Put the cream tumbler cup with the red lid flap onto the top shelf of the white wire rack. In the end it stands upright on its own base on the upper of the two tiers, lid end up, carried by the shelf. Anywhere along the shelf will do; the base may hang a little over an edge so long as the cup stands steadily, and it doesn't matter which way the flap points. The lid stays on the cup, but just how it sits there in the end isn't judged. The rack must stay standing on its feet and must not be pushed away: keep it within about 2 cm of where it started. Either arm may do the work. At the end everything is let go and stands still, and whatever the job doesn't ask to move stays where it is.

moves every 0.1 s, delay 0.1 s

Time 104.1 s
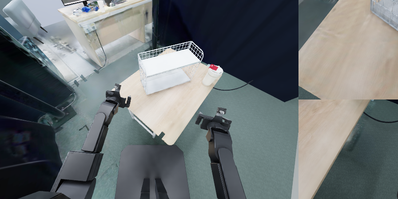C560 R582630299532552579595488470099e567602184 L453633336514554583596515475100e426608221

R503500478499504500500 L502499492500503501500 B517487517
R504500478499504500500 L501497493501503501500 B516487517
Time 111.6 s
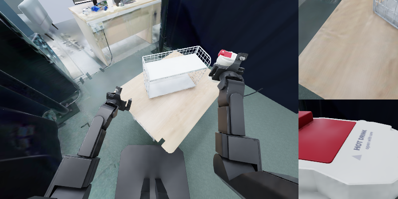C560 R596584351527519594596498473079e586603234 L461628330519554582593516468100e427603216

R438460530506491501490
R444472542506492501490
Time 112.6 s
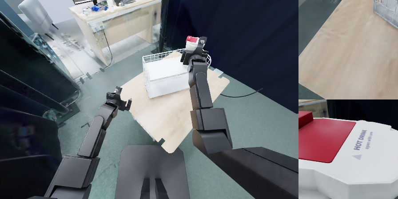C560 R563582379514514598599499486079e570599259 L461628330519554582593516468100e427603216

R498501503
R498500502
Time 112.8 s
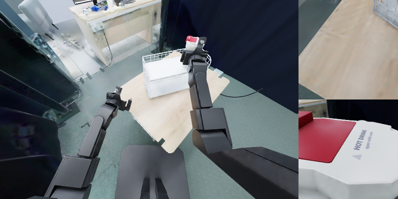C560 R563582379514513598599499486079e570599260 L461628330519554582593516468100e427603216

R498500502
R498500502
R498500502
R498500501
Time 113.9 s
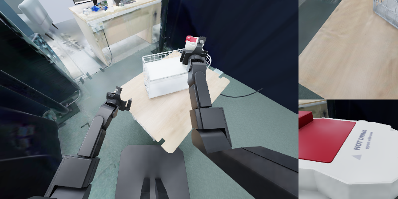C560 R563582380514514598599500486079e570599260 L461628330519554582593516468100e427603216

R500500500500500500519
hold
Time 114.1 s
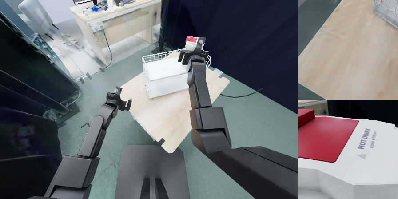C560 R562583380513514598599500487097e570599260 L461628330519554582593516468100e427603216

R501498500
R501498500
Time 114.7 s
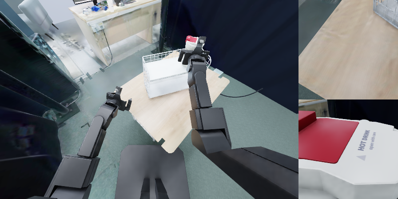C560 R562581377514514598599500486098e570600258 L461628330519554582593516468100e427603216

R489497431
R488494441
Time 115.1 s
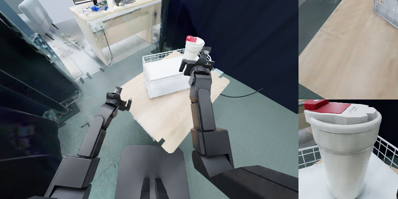C560 R560580356514515598599500486098e569606241 L461628330519554582593516468100e427603216

R495497490
R502504495
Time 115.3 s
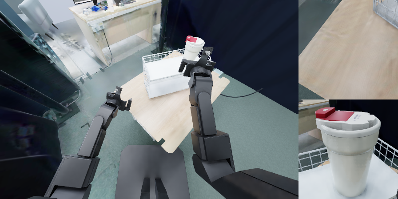C560 R558577353513513598599501487098e569606239 L461628330519554582593516468100e427603216

R502506496
R502506496
R502506496
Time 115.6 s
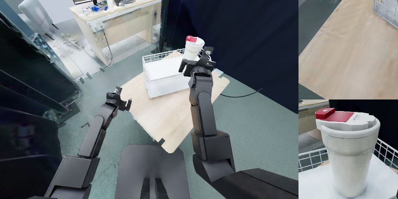C560 R558577353513513598599501487098e569606239 L461628330519554582593516468100e427603216

R501505497
R499503498
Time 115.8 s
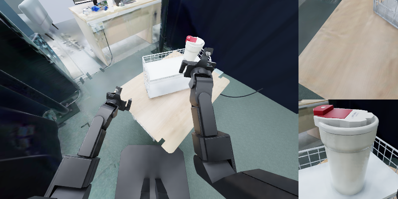C560 R558578352513514598599500486098e570606238 L461628330519554582593516468100e427603216

hold
hold
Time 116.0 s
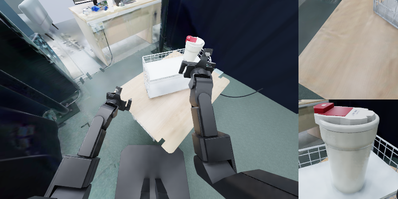C560 R558578352513514598599500487098e570606238 L461628330519554582593516468100e427603216

hold
hold
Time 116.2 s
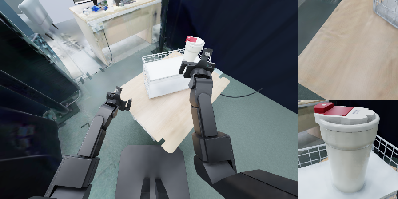C560 R558579352513514598599500487098e570606238 L461628330519554582593516468100e427603216

hold
hold
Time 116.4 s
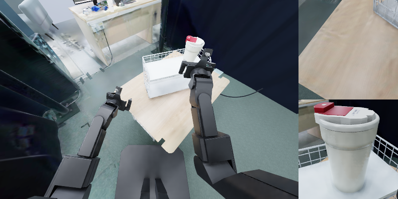C560 R558579352513514598599500487098e570606238 L461628330519554582593516468100e427603216

hold
hold
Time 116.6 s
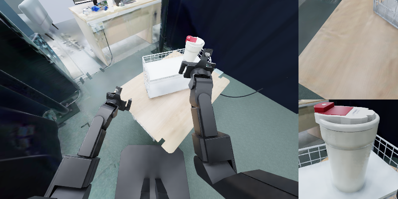C560 R558579352513514598599500487098e570606238 L461628330519554582593516468100e427603216

hold
hold
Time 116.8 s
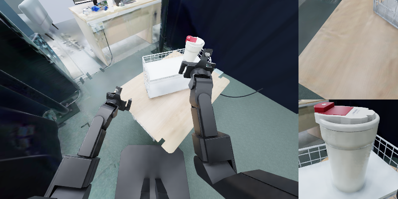C560 R558579352513514598599500487098e570606238 L461628330519554582593516468100e427603216

hold
hold
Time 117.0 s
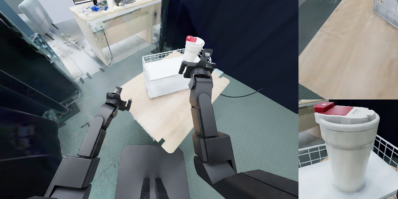C560 R558579352513514598599500487098e570606238 L461628330519554582593516468100e427603216

hold
hold
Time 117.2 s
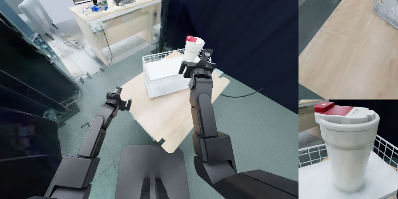C560 R558579352513514598599500487098e570606238 L461628330519554582593516468100e427603216

done
